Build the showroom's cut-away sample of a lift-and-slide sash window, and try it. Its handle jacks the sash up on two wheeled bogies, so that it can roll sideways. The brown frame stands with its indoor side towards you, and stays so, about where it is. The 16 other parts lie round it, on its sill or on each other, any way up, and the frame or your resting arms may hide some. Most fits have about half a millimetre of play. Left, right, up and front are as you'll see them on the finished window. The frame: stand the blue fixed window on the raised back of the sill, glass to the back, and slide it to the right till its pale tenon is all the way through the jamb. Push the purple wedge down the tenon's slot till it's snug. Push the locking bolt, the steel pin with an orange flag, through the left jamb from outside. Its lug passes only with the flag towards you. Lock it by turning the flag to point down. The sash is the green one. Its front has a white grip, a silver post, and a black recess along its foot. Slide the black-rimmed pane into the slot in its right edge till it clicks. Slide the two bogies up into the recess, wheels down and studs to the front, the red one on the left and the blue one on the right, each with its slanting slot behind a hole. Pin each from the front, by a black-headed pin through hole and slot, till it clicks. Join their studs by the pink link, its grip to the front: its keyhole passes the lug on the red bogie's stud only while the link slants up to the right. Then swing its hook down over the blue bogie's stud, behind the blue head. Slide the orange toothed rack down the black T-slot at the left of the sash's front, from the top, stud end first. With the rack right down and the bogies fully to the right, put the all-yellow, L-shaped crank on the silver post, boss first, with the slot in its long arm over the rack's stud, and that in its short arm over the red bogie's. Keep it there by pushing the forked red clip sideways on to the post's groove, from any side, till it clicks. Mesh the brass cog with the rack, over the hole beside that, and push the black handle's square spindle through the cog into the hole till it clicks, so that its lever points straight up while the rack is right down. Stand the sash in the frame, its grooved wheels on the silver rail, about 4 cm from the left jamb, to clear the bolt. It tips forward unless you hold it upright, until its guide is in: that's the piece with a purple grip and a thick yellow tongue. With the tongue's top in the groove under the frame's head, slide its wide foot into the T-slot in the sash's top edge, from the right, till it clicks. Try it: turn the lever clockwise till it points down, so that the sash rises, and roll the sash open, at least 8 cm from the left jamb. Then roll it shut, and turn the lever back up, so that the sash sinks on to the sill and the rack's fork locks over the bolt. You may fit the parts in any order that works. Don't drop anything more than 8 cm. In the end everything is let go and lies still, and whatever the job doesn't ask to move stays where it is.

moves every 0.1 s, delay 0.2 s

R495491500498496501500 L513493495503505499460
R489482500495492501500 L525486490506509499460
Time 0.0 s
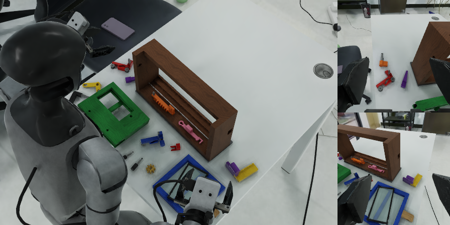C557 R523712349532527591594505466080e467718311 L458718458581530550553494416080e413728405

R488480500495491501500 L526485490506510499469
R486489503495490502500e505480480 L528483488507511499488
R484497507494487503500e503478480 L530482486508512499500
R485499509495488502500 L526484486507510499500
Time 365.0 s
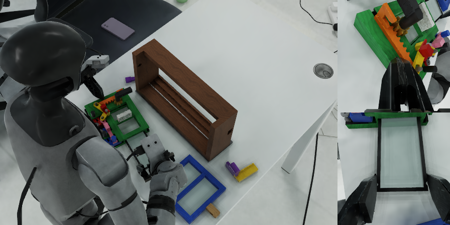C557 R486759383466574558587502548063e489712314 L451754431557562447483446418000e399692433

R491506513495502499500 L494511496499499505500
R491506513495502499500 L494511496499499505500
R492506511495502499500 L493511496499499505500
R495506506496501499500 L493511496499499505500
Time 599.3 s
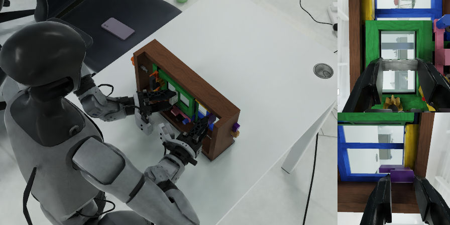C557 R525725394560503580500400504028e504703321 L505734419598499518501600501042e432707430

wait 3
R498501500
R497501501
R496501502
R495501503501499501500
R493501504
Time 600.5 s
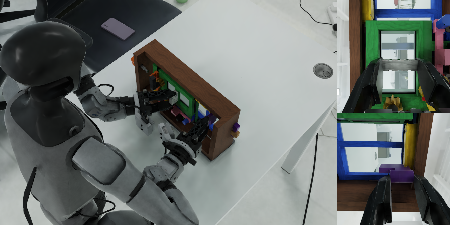C557 R525725394562502579499400503028e504703322 L505734419598499518501600501042e432707430

R491502506500498502500
R491502505500498502500
R491502505500497503500
R491503505501497503500
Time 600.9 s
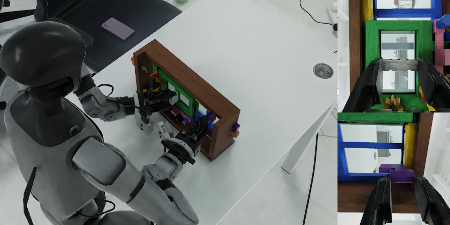C557 R525724394562502578498400504028e504704322 L505734419598499518501600501042e432707430

R491503506501496503500
R492502506501496503500
R492502505501496503500
R492502505501497503500
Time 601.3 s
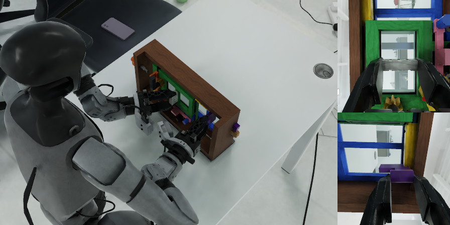C557 R525724394563502578498400504028e504704323 L505734419598499518501600501042e432707430

R494502504501497502500
R495501503
R496501502
R497500501
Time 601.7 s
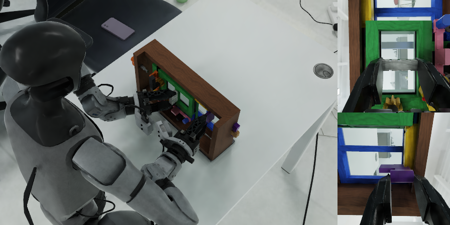C557 R524725395561502579499400504028e504704323 L505734419598499518501600502042e432707430

hold
hold
R499500500500496500500
R497501502500491500500
R496501503500486500500
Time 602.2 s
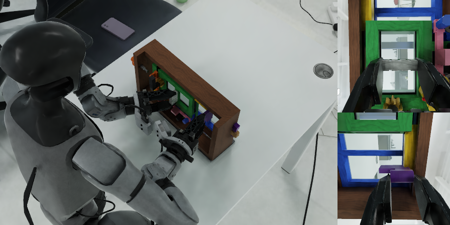C557 R523725396559503581500400503028e504704323 L505734419598499518501600501042e432707430

R495501504500484500500
R494501506500484501500
R493501507500485501500
R494501506500487500500
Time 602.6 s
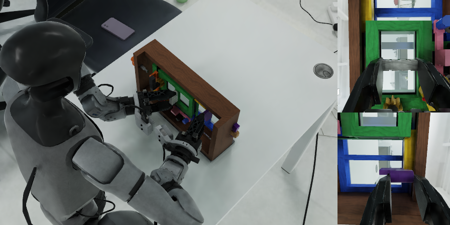C557 R522725397546502589499400503028e506699321 L505734419598499518501600501042e432707430

R496501505500489499500
R497501504499493499500
R498500503499495499500
R499500502499496499500
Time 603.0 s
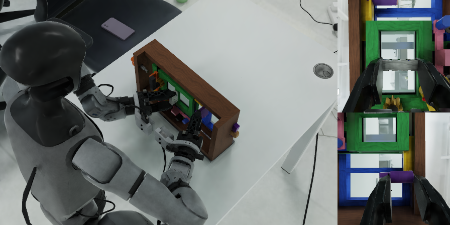C557 R519725400531502595500400502028e508695321 L505734419598499518501600501042e432707430

R499500503499495499500
R499500503499494499500
R499500504499494498500
R499500503500496498500
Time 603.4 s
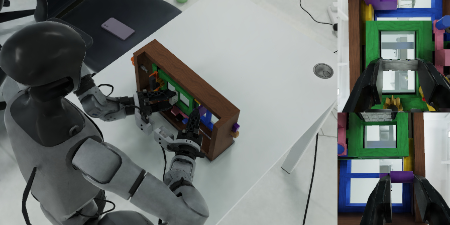C557 R518725401526503597500400503028e508695322 L505734419598499518501600501042e432707430

R500500502
hold
hold
hold
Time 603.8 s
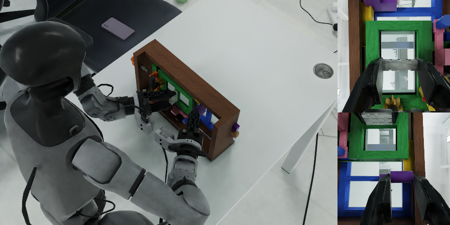C557 R518725402521502598499400502028e509694322 L505734419598499518501600501042e431707430

hold
hold
hold
hold
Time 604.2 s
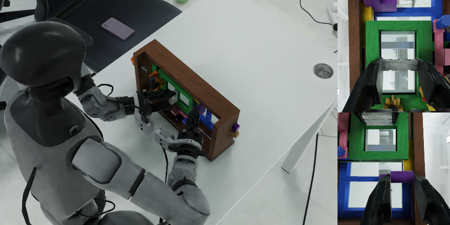C557 R518725402521502598499400502028e509694322 L505734419598499518501600501042e432707430

hold
R499500502
R497500504499499500500 L500500500
R495500506
R495500507500498500500
R494500507
R496500505500498499500
R496499505 L500499500
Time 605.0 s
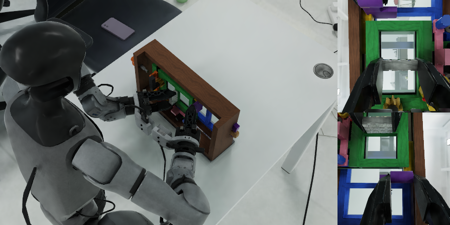C557 R515725404518503598499400503028e509695323 L505734419598499518501600501042e432707430

R494499505500498500500 L500499499
R495499504
R496498502501499501500 L501499497499501500490
R495498503502498501500 L501499497
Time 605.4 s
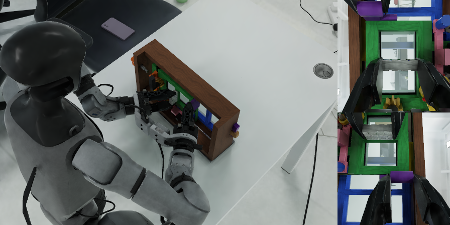C557 R514725406516503599499400503028e509696324 L505734419598499518501600501042e432707430

R493497503502498501500 L501499496499502500490
R493497503502498501500 L501499496
R492497504502497502500 L502499494498502499490
R490496504502496502500 L502498493498503499490
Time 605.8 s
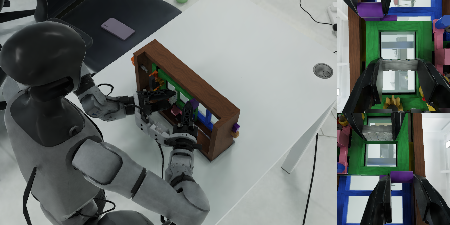C557 R514725406516503599499400503028e509696325 L505734419598499518500600501042e431706430

R488496505502496503500 L503498491498503499490
R488496505502496503500 L503498491498503499490
R489496504502496502500 L503498491498503499490
R490496504502496502500 L503498491498503499490
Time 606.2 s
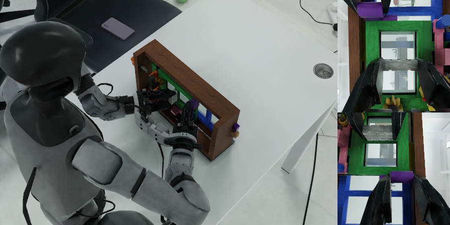C557 R514725407516503599499400503028e509696325 L505734419598499518500600501042e431706430

R490496504502497502500 L503498491498503499490
R490496504502497502500 L503498491498503499490
R490496504502497502500 L503498491498503499490
R490496504502496502500 L503498491498503499490
R490496504502496502500 L503498491498503499490
R490496504502496502500 L503498491498503499490
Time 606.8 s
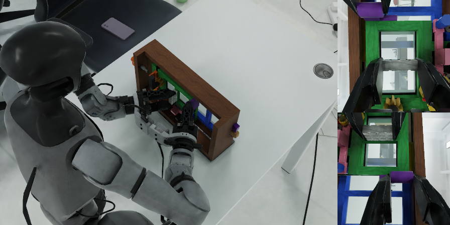C557 R514725407516503599499400503028e509696325 L505734419598499518500600501042e431706430

R490496504502496502500 L503498491498503499490
R490496504502496502500 L503498491498503499490
R490496504502496502500 L503498491498503499490
R490496504502497502500 L503498491498503499490
R490496504502497502500 L503498491498503499490
R490496504502497502500 L503498491498503499490
R490496504502496502500 L503498491498503499490
R496498501501499501500 L501499497499501499490
R503501499500501499500 L500500502501500500490
R502501500500501500519
R501501500500501500519
R506500499500503499512 L499500502
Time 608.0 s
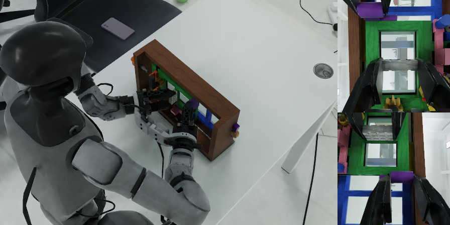C557 R513725407515503599499400503031e509696325 L505734419598499518500600501042e431706430

R508500498500503498500 L499500503
R507500498500503498500
R507500498500503498500
R506500498
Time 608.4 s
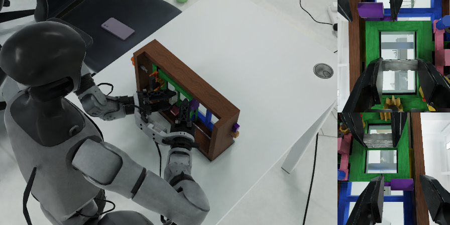C557 R512726407514503599500400503046e509697325 L505734419598499517500600501042e431706430

R503500491
R501501486
R499501487
R497500490
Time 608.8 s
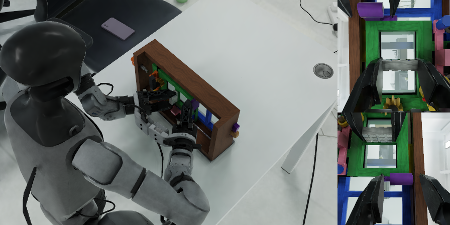C557 R513725406516502599498400502046e509696324 L505734419599499517500600501042e431706430

R497500490
R497501490
R498501492
R498501493
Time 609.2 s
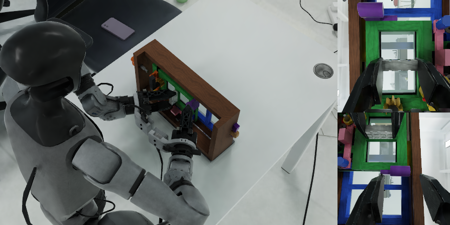C557 R513725402517502599498400502046e509695322 L505734419599499517500600501042e431706430

R498502493
R497502493
R498502493
R498502494
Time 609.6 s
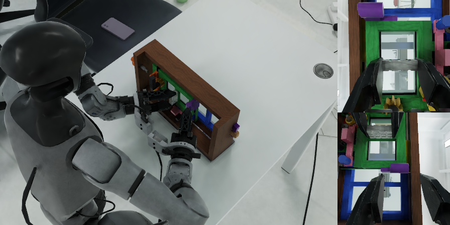C557 R513725400517502599498400502046e508694321 L505734419599499517500600501042e431706430

R499502496
R499502498
R499502498
R499502498
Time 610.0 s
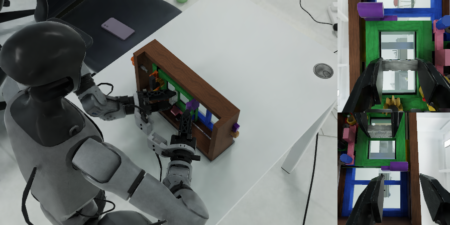C557 R512725399517502599498400502046e508693320 L505734419599499517500600501042e431706430

R499502498
R499501499
hold
hold
hold
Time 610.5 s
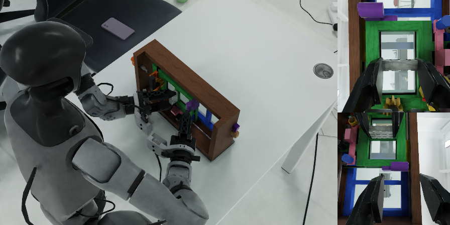C557 R512725398516502599498400502046e508693320 L505734419599499517500600501042e431706430

L500501500500500500515
L500501499500500500515
L493501498500500500513
L488501494
L488500493
L491500492
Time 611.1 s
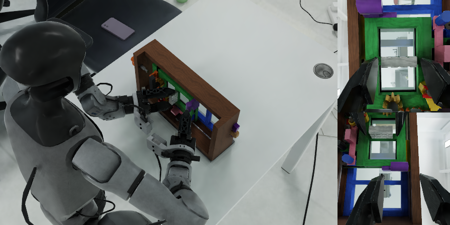C557 R512725398516502599498400502046e508693320 L504734420598499518500600502056e431706430

L491500494
L491500494
L492500494
L492501493
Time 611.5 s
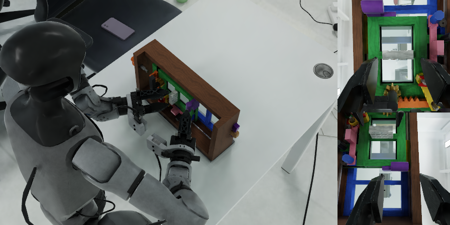C557 R512725398516502599498400502046e508693320 L500734419598499518500600502056e428706431

L492501494
L494500494
L497500495
L498501495
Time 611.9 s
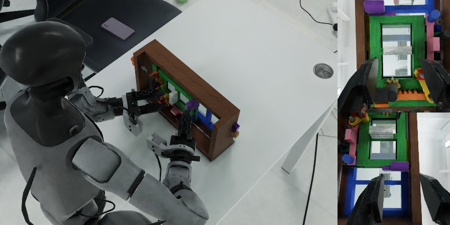C557 R512725398516502599498400502046e508693320 L497734419598499518501600502056e427707431

L499501496
L499501496
L500501496
L500501496
L500501497
L500500498
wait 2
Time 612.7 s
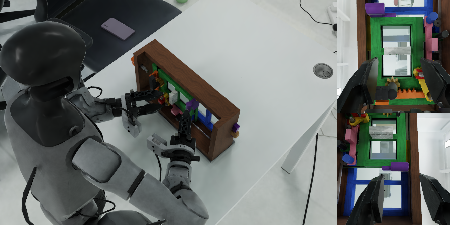C557 R512725398516502599498400502046e508693319 L497734418598499518501600502056e426707431

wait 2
R501495486498503501500 L496500499
R503489472497506503500 L492500498
R503487474498505503500 L492500498
R509483479498508506500 L488500498
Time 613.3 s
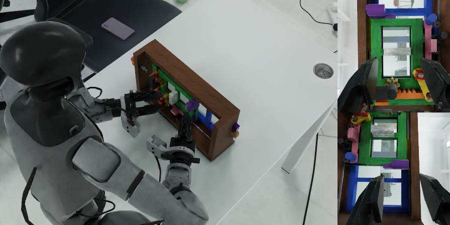C557 R512725395518505598499400505046e507690318 L496734417599499517500600501056e426707431

R516481478495512508500 L483500497
R522481477492516510500 L487507492492500500465
R523482481492517511500 L495513486484499499465
R525486486492517512500 L500515485479498499479
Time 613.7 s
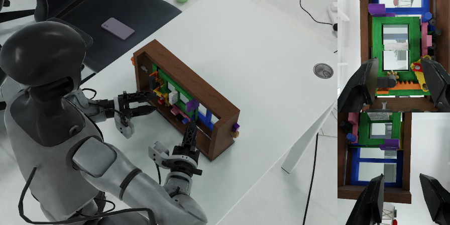C557 R516719385529513595504401512046e505678313 L491735416598500517500600501049e423707431

R527489487491517512500 L501515489479497499500
R528491491492516511500 L501512491480497498500
R529493493492516511500 L501510492481496498500
R532496497491516511500 L501508493483496498500
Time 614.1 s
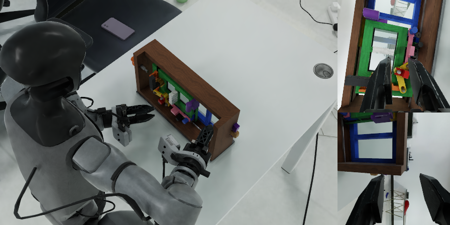C557 R525714379544527585519404521046e502664313 L490740411598504519501597477022e421712428

R536498498491517510500 L501507494485496498500
R538506505492515508500 L501506495487496497500
R539513511493514506500 L501506496488496498500
R532511511496510503500 L500504498491497499500
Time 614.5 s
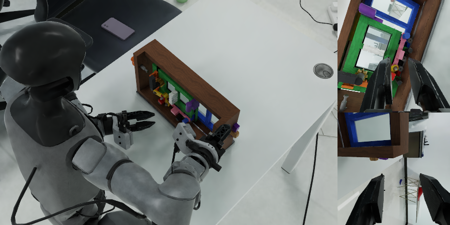C557 R535713378553543573535410526046e501661314 L491743408597506522504591459022e420715426

R523502503498507499500 L500504498490497498500
R513497499499504498500 L500504497489497498500
R507495501 L500505498488496498500
R505495502 L500504498487495497500
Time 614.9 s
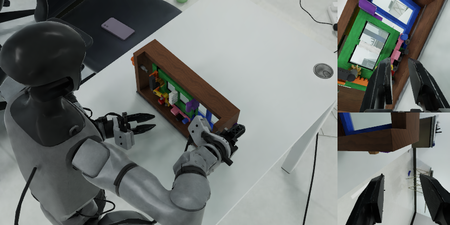C557 R542718380557550565543414528046e505668315 L491744407597506524508586449022e419717424

R505494503 L500504498487495497500e494509490
R505494503 L500504498488495497500
R504496502 L501502499489495496500
R502498501 L501501499489496495500
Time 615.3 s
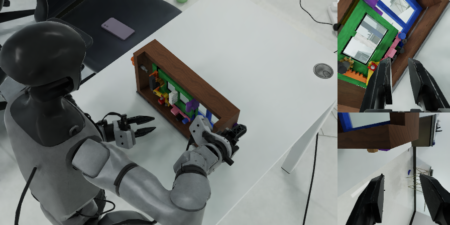C557 R543718380558550564543414528046e505668315 L490746406595507529513577437022e418719421

L500502500488495496500
L499502501487494496500
L500502501487494496500
L499502502487494495500
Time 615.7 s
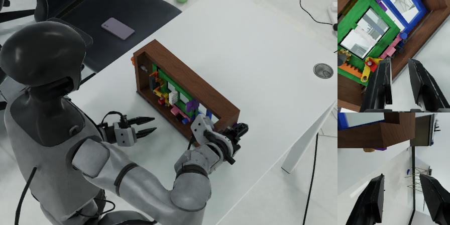C557 R544717380559549564543414527046e505668315 L491746406594506533521568429022e416721418

L499502503487493494500
L498502504486492493500
L498500506486491492500
L497500507485491491500
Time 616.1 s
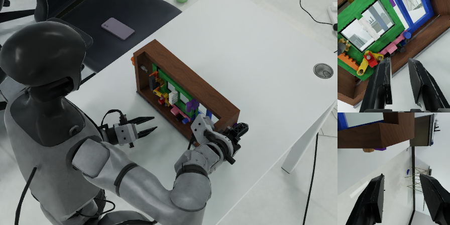C557 R544717380559549564542414527046e505668315 L491746407592505540530555422022e416723416

L496498510485490489500
L495497512485489488500
L494495515486489486500
L493494516487489485500
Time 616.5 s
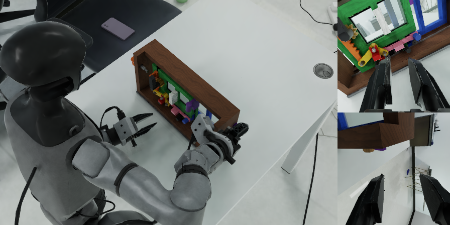C557 R544717380559549565542414527046e505668315 L490745410587502549545538419022e415725413

L491490518490489483500e494505487
L490487518492490481500e494505486
L490482516498493481500
L492481512501496483500
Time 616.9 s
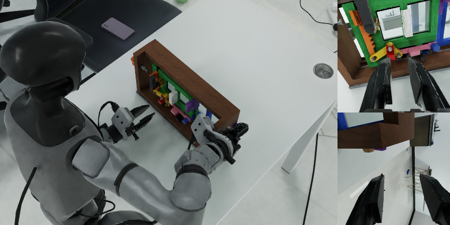C557 R544717380559549565542414527046e505668315 L488742416579495561561517422022e414726410

L492485508502498486500
L494491504500499491500
L496492501501501493500
L497492499502501494500e496502494
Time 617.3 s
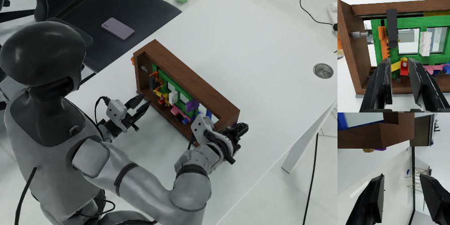C557 R544717380559549565542414527046e505668315 L486736421573480565567504426022e413727408

L497493499503502494500e496502493
L497494500502501496500
L498494499502502496500
L498496498501502497500
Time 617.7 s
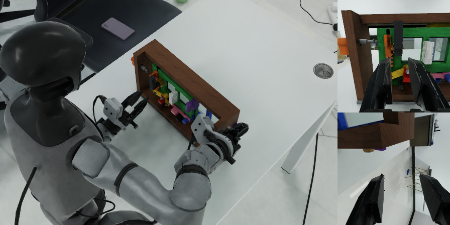C557 R544717380559549565542414527046e505668315 L484733422571472564567501426022e412727407

L498496498501502496500
L498496498501501497500
L499498498
hold
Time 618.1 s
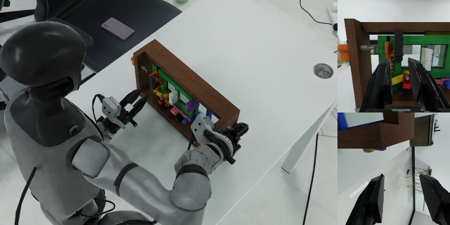C557 R544717380559549565542414527046e505668315 L484730422571467562566500425022e412727407

hold
hold
hold
hold
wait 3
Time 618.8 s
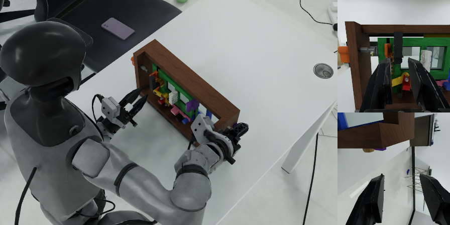C557 R544717380559549564542414527046e505668315 L484730422571466562566500424022e412727407

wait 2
L505498506500500499500
L510495510
L512495512501499499500
L510496510
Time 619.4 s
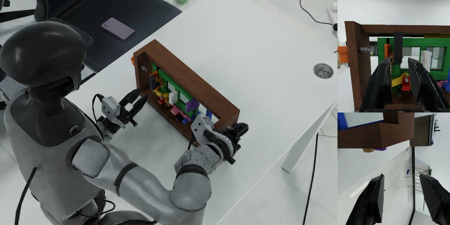C557 R544717380559549564542414527046e505668315 L485730423571465562565499424022e413727408

L509497509
L507497508
L506497507
L506497507
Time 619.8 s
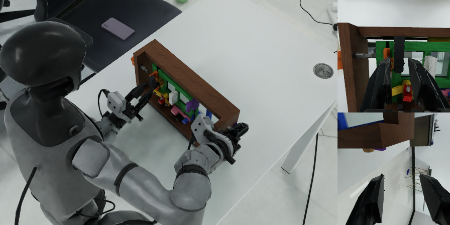C557 R544717380559549564542414527046e505668315 L488728425570465562566499425022e415727409

L507496507
L505497505
L504498504
L504498504
